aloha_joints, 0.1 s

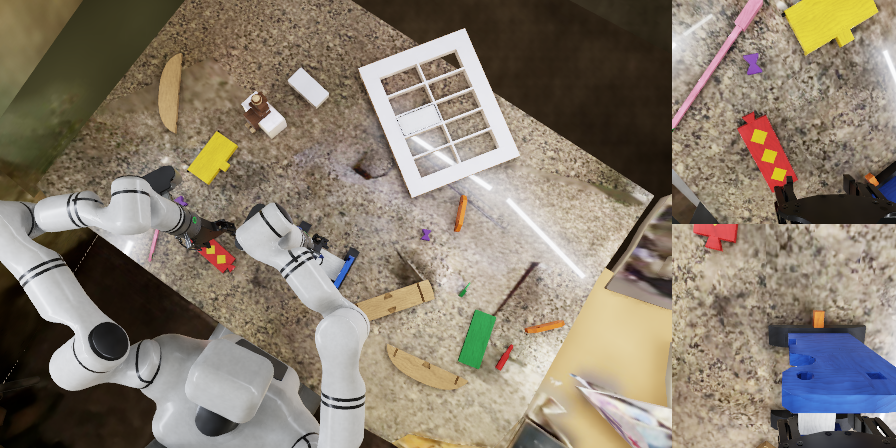R joints 113 104 -144 -41 -82 -98 156, 313 -2 82, 0 -26 -97, 100 2 -1, 57. L joints -38 -49 107 116 77 86 73, 244 217 101, 0 -21 -98, 80 -59 13, 61. Camera 292 -54 1163, 10 5 -99, 48 -88 1
[-0.669, -0.854, 1.873, 2.020, 1.344, 1.504, 1.281, 0.99, 1.974, 1.809, -2.516, -0.719, -1.428, -1.716, 2.722, 0.92]

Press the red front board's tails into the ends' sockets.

[-0.610, -0.865, 1.901, 2.074, 1.368, 1.457, 1.126, 1.00, 1.972, 1.814, -2.515, -0.716, -1.427, -1.712, 2.724, 0.91]
